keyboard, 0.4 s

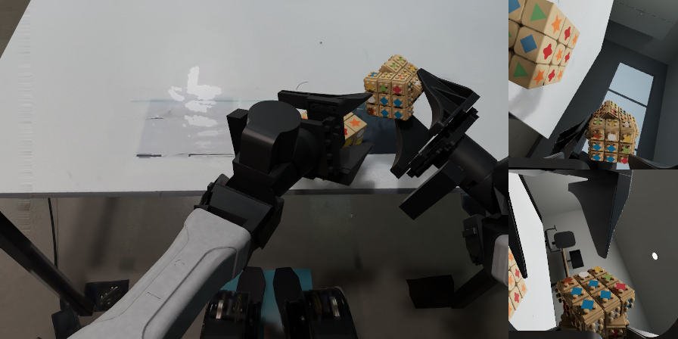R 224 438 456, -69 -23 69, 27 -96 -5, 62. L 149 440 399, 62 21 76, -16 -91 38, 74. Camera 629, -1 81 59, 100 1 0

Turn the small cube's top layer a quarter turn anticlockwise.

R> d28 f21 w11 k13 q1 j11 x41 L> a28 f12 s4 i1 e2 j1 x6
